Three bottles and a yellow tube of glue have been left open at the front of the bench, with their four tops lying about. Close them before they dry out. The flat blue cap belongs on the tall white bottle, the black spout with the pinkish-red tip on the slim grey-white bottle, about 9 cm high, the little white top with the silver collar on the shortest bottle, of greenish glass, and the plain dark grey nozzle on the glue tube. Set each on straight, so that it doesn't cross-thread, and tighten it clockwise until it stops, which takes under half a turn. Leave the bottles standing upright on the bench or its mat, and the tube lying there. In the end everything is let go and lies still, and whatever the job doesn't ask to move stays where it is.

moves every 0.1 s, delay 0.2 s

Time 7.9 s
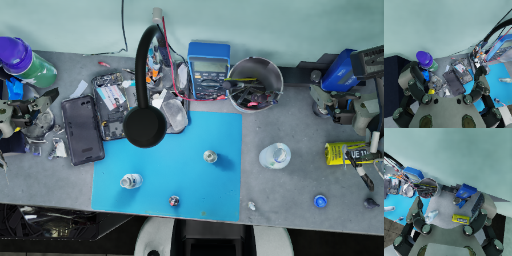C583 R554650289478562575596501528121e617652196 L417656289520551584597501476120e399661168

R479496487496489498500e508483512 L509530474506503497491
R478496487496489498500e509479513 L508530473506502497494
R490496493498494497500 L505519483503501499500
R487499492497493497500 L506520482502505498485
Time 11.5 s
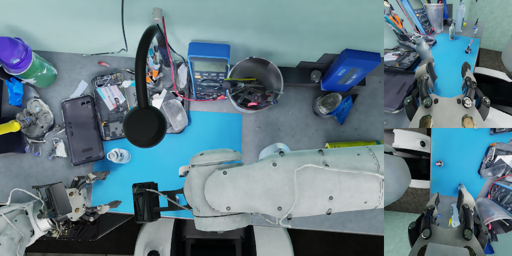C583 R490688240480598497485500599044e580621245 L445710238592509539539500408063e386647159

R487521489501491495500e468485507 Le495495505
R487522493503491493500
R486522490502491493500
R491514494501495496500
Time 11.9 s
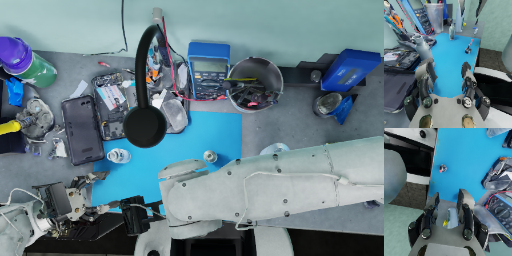C583 R485696236487599497472500596044e569618248 L445711238592509539539500408063e385646160

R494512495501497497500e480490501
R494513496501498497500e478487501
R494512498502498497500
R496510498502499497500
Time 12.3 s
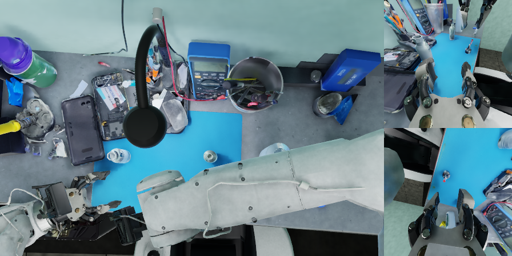C583 R481702232493600497464500593044e558617248 L445711238592509539540500408063e385646160

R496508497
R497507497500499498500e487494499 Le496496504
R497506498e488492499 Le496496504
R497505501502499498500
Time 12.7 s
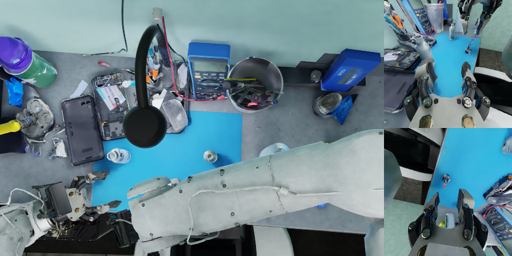C583 R478707231497600499462500593044e552616248 L445710238591508540540500408063e385646161

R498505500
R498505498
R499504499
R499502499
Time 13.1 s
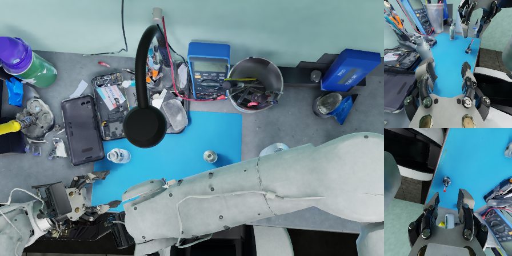C583 R477709230499600500462499592044e548615247 L445710238592509539540500408063e384645161

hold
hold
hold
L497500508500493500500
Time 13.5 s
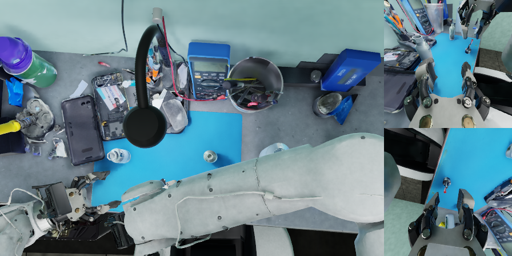C583 R477709230499600500462499592044e547615247 L445711238592509539540500408063e384645161

L494499514500487500500
L494499513500486500500
L494499512500488500500
L496499510500490500500
L498499505500494500500
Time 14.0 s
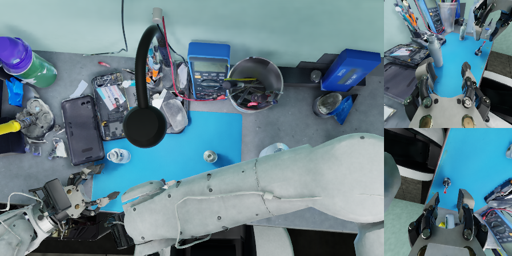C583 R477709230499600500462499592044e547615247 L442711244584509554554500416063e385645157

L499499503500496499500
L497499505500495499500
L498499506500494500500
L498499505500495500500
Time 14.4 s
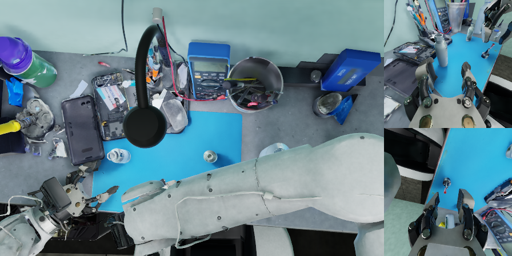C583 R477709230499600500462499592044e547615247 L441710246579509561561500421063e387645155

L498498505500495499500
L498499506500495500500
L499499503500497500500
hold
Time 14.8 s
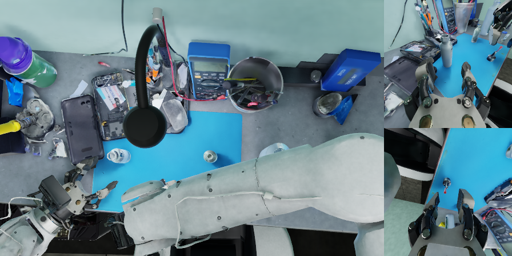C583 R477709230499600500462499592044e547615247 L440710249573509568568500427063e388646152

hold
hold
hold
R500510500500497499500 L507503507
R500517499500495499500 L513505512
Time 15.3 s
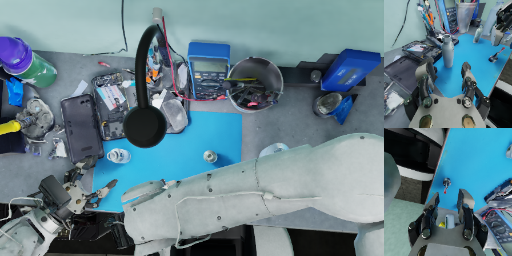C583 R477709230499600500462499592044e547615247 L439710249572509569569500428063e388646152

R501517498500496500500 L514504512
R501513498500497500500 L511503510
R501511498500497500500 L509503508
R500510499 L508503506
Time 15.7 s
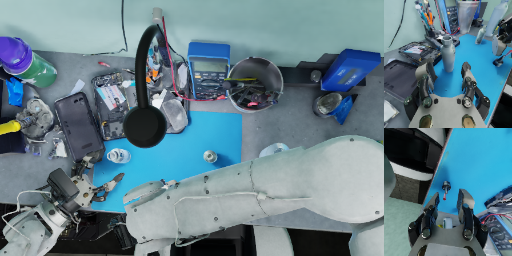C583 R477715230499600501457499590044e546618246 L443711253572509569570500428063e391650154

R501508499499498499500 L507503505
R501505499 L505502503
R500504499e503509499 L504501502
R500505499500499500500e503511499 L504502502
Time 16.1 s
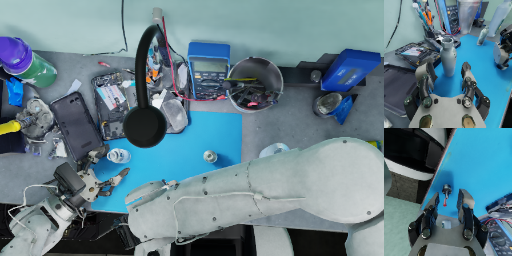C583 R477719229500600500454500589044e545620246 L446712256572509569570500428063e392652155

R501506499500499500500 L505502503
R501505500500499500500 L505502503
R501504500 L504502502
R501502500500499500460 L502502501500500500460
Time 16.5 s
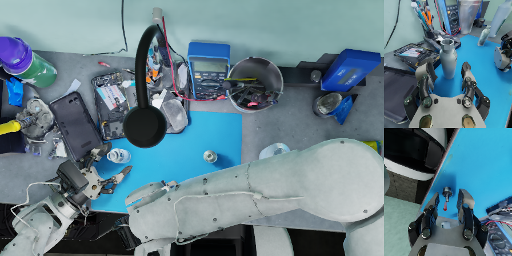C583 R477721229500600501453499588044e545622245 L447713257572509569570500428063e393653156

R501501500500499500460 L501501500500500500460
R500500500499500500472 L501501499500500500460
R500500500499500500477 L501501499500500500467
R500500500500500500477 L501501499500500500468
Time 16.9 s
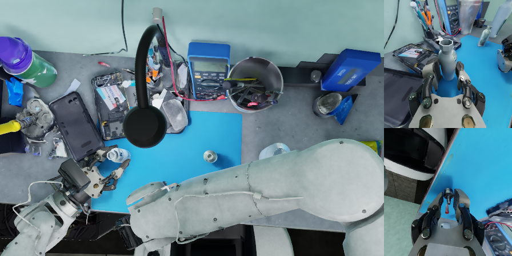C583 R477721229500600501452499588024e545623245 L448713258571509569570500428034e393654156

R501500500500500500477 L500501499500500500468
R501499500
hold
hold
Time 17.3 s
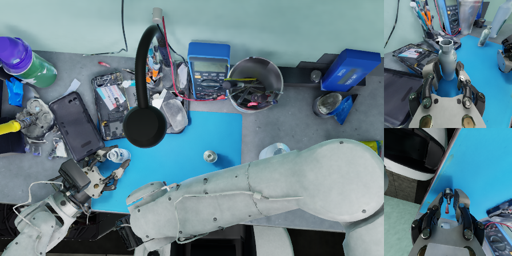C583 R477721229500600500452499588024e545623245 L448713258571508569570500428033e393654156

hold
R500490500500497500490 L503494496500501500490
R500480500500494500490 L506487493500502500490
R498471498501491500490 L511487487500507500490
R497466497501488500490 L516492481500510500490
R497473497500491500490 L514496483500508500490
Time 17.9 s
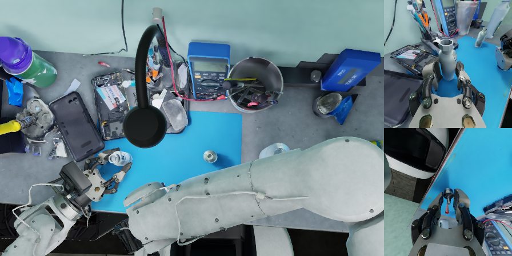C583 R477716228500600500447500585024e546620246 L450711255574509567567500426033e392652155

R494473499501491501490 L512498486500504499490
R492468499501489500490 L512499486
R492470499500491500490 L511500488
R486474506500494501490 L508501491
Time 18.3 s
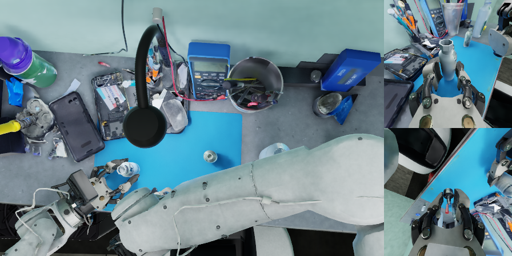C583 R476704227500600500435500576024e546613247 L456710249579510560561500421033e391650154

R481475512501495500490 L506503494
R479476515501497500490e484480495 L506503495
R477483518e482483494 L503503497
R477488522 L501503499
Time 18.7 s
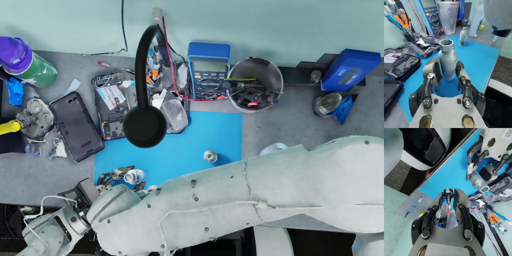C583 R471695229500600500428500570024e543607246 L459711245579509560560500420033e392650152

R479492519 L501503500
R484494514 L501501501
R488500511
R490505509
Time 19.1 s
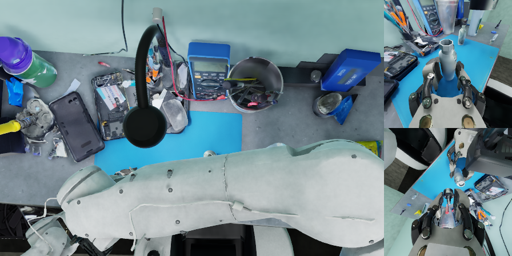C583 R462689236500600500427500569024e536603244 L460713244579509560560499420033e393651152

R492507507
R494506505
R495505503
R495504502
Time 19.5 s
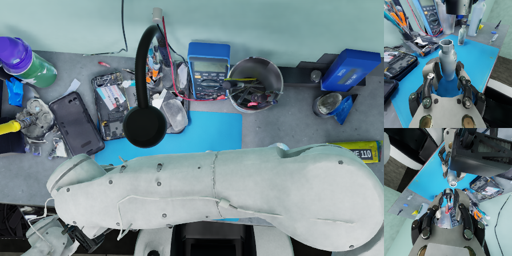C583 R458690240500600500427500569024e533605243 L460713244579509560560499420033e393651152

R495504502
R496504503
R496504503
R497503502
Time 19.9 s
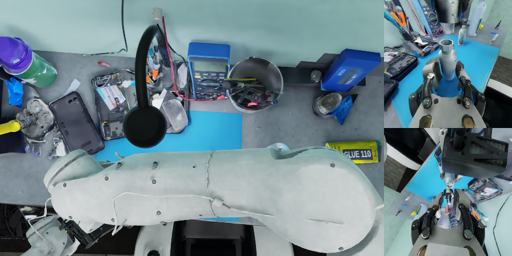C583 R457691242500600500427500569024e532606242 L460713244579509560560499420033e393651152

R498502500
R499502499
R499501499
hold
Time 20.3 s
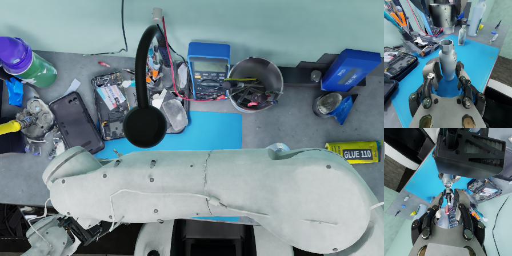C583 R456692242500600500428500569024e531607241 L460713244579509560560499420033e393651152

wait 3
R500502499500493500505
R499504498500486500500
R500506498500484500500
R500506498500485500500
R500506499500492500500
R500507499
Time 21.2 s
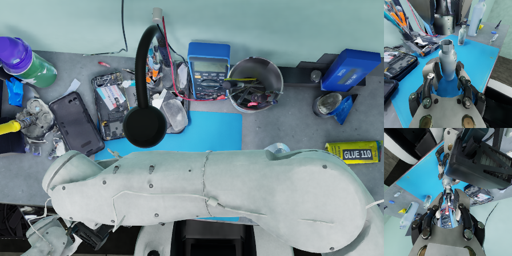C583 R455693242500600500417500556024e530608241 L460713244579509560560499420033e393651152

R501507500
R501506500
R500505501e502509501
R500505501e502508501
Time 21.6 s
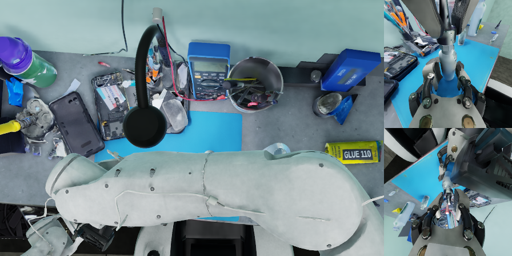C583 R455696242500600500413500549024e530610241 L460713244579509560560499420033e393651152

R500504500
R500503500
R500502500
hold
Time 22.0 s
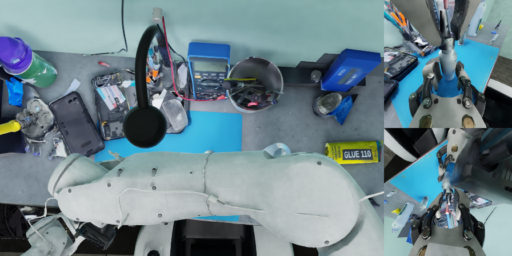C583 R455698242500600501413500549024e530612241 L460713244579509560561499420033e393651152

hold
R500500500
R500499500
R500498500
R500500500
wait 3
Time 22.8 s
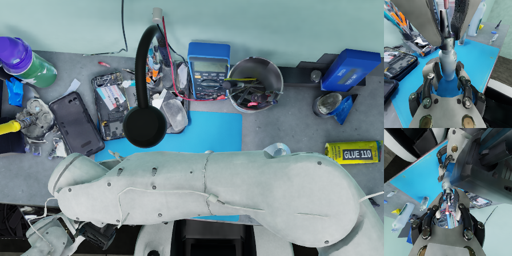C583 R455698242500600500413500550024e530612241 L460713244579509560561499420033e393651152

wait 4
R500500500500511500500
R500500500500522500500
R500499500500525500500
R500499500500525499500
R500501500500525499500
R499503500501525500500
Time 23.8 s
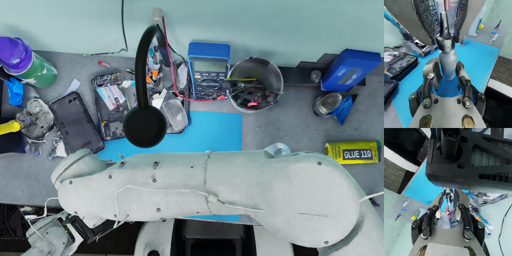C583 R456698242500600500433500574024e530612241 L460713244579509560561499420033e393651152

R500502500501525500500
R500501499500525500500
R500501499499525500500
R500500499499525500500
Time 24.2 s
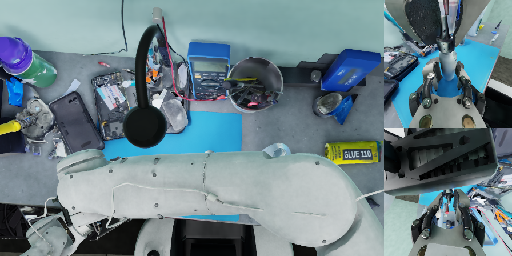C583 R455699242500600501466499594024e530614241 L460713244579509560561500420033e393651152

R500500499500525500500
R500502499500525500500
R500503499499525500500
R500502499499525500500
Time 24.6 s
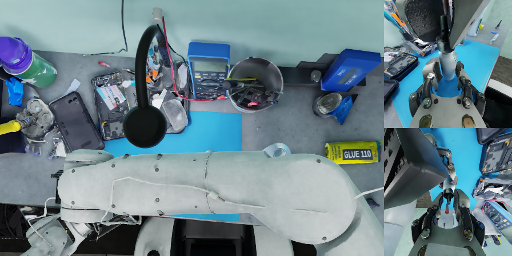C583 R455699242500600501505499600024e531615241 L460713244579509560561500420033e393651152

R500500500500525500500e500498500
R500498500500525500500e501497501
R500498500500525500500
R500500499500525500500
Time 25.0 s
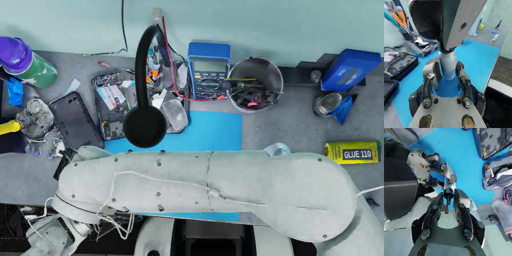C583 R456699242500600500542500591024e531617241 L460713244579509560561500420033e393651152

R499501499500525500500
R499503500500525500500
R500503500499514501500
R500502499499503501500
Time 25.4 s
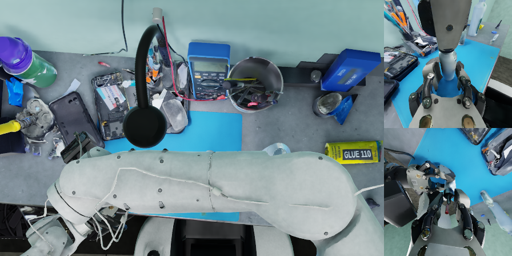C583 R456699242501600500570499571025e531618241 L460713245579509560561500420033e393651152

R500500499
R500499499
R500500500
hold
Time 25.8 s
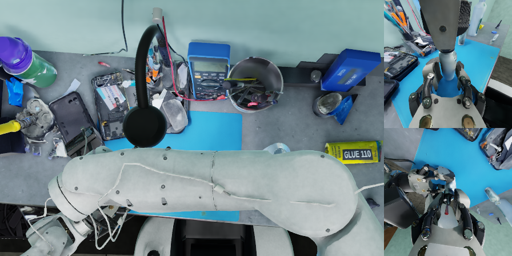C583 R455699242500600500579500562024e532620241 L460713244579509560561500420033e393651152

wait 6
R500500500500500500516
R500500500500500500516
R500500500500500500510
hold
hold
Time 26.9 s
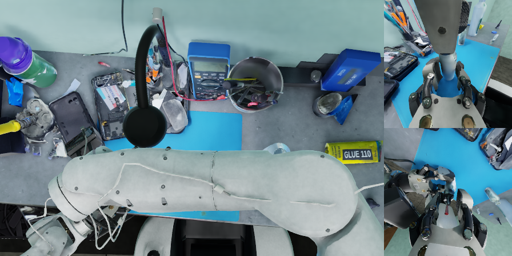C583 R455699242500600500579500562039e532620241 L460713245579509560561500420033e393651152

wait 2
R500500500500476500500
R500500500500452500500
R501499502501446499500
R502499502502446499500
R501499502502446500500
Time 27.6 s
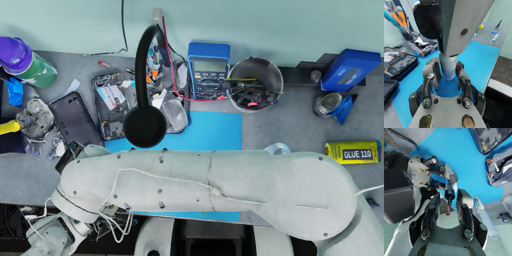C583 R455700241500600498542502591039e531617241 L460713244579509560561500420033e393651152

R501499501501446500500
R500499501501446500500
R500499501501446500500
R500499501501470499495
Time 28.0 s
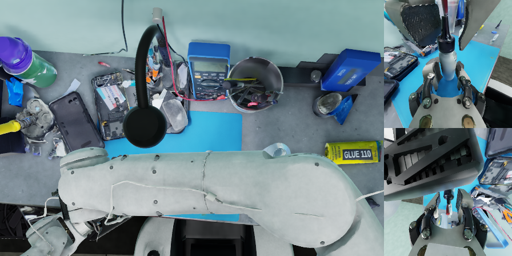C583 R455700242500600499461501592039e530613241 L460713244579509560561500420033e393651152

R500499500501494499495e501505500
Re502506501
hold
hold
